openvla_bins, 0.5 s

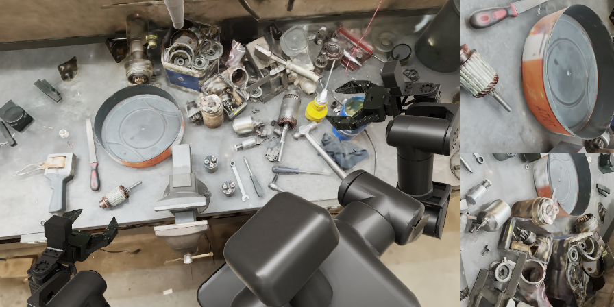R 277 -143 847, -75 -10 65, 43 -82 37, 95. L -387 171 870, 11 -46 88, 97 23 -1, 95. Camera 1001, 1 -37 -93

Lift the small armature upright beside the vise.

128 128 128 128 128 128 255 153 91 156 80 111 202 255
